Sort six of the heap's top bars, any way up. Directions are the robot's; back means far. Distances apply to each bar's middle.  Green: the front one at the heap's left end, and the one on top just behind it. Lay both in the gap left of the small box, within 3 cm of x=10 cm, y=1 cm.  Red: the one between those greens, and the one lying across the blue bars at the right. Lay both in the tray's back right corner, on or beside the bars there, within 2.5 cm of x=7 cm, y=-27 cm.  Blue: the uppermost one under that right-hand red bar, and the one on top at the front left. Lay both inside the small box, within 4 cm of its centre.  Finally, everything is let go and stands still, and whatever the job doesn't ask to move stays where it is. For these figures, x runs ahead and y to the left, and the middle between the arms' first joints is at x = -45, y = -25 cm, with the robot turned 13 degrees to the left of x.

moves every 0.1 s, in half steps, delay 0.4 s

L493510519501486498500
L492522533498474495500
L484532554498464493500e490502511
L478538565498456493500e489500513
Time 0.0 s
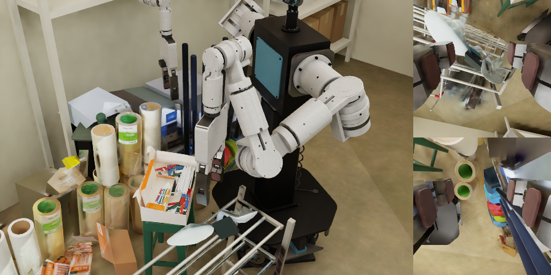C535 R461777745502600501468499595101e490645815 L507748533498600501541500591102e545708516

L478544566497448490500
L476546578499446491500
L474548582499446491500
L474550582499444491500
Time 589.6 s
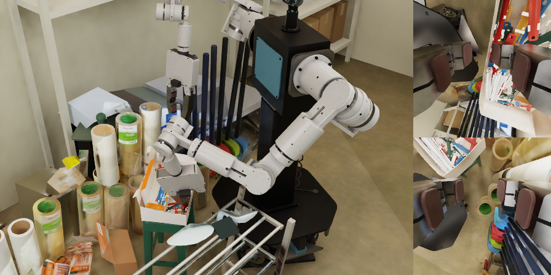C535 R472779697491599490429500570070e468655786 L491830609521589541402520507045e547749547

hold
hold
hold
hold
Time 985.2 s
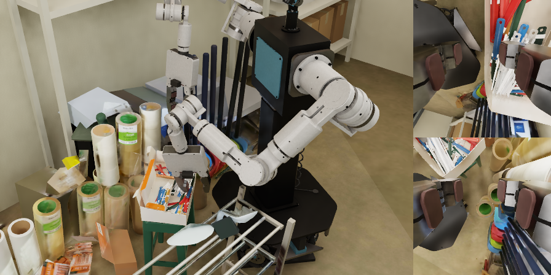C535 R472779697491599490429500570070e469655786 L493828628517593531402511519079e542747554

hold
hold
hold
hold
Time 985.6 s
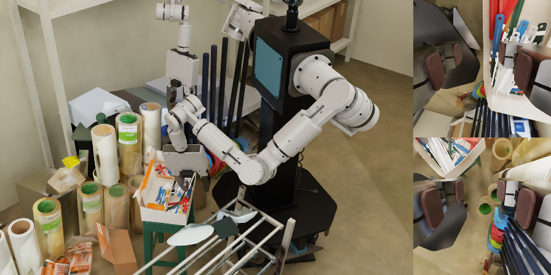C535 R472779697491599490429500570070e469655786 L493827629517593532402511519080e542747555

hold
hold
hold
hold
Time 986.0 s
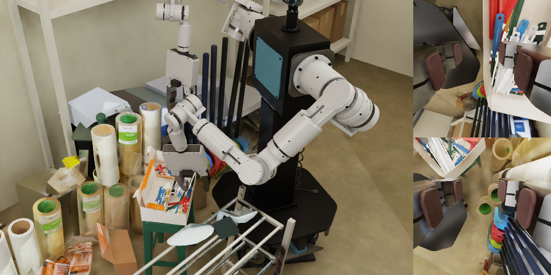C535 R472779697491599490429500570071e469655786 L493827629517593532402511519079e542747555

hold
hold
hold
hold
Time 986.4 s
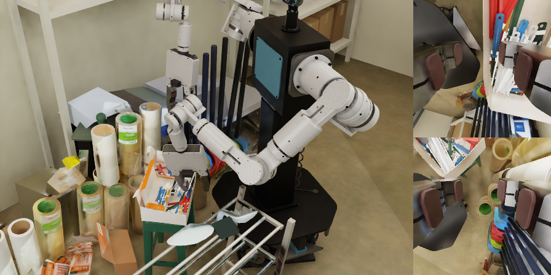C535 R472779697491599490429500570070e469655786 L493827629517593532402511519080e542747555

hold
L500494500
L500490500
L500486500
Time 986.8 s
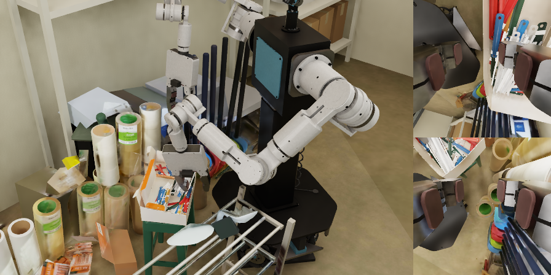C535 R472779697491599490429500570070e469655786 L493827629517593532402511519080e542747555

L500484500
L498490499
hold
hold
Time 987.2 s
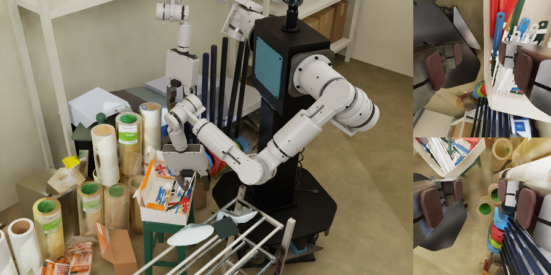C535 R472779697491599490429500570071e469655786 L493827630517593532403512519080e542747555

hold
hold
hold
hold
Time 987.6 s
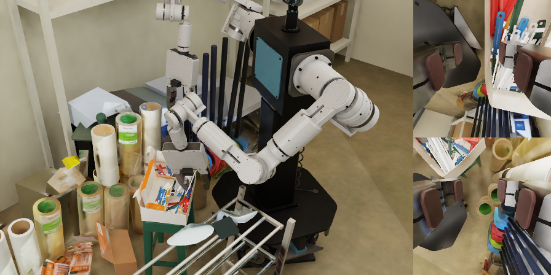C535 R472779697491599490429500570070e469655786 L493825630517593532403511519080e542746555

hold
hold
hold
hold
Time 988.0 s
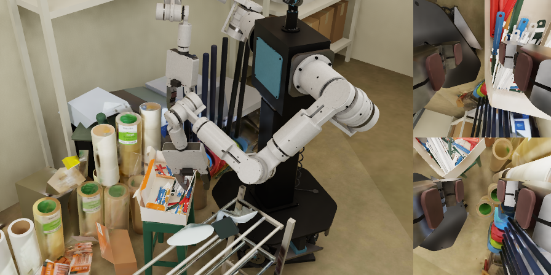C535 R472779697491599490429500570070e469655786 L493825630517593532403511519080e541746555

hold
hold
hold
hold
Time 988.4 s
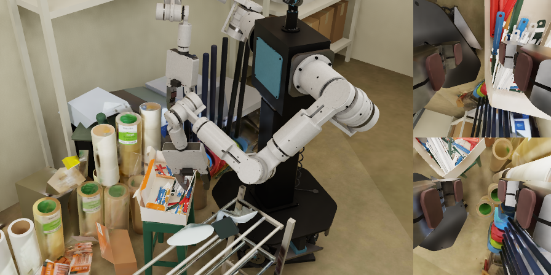C535 R472779697491599490429500570071e469655786 L493825630517593532403511519080e541746555

hold
hold
hold
hold
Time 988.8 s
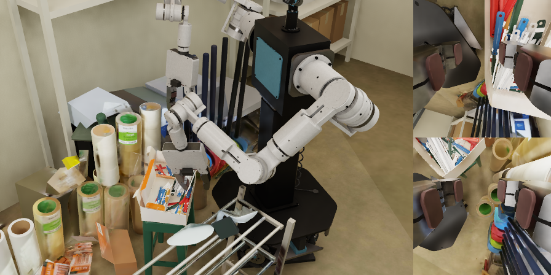C535 R472779697491599490429500570070e469655786 L493825630517593532403511519080e541746555

hold
hold
hold
hold
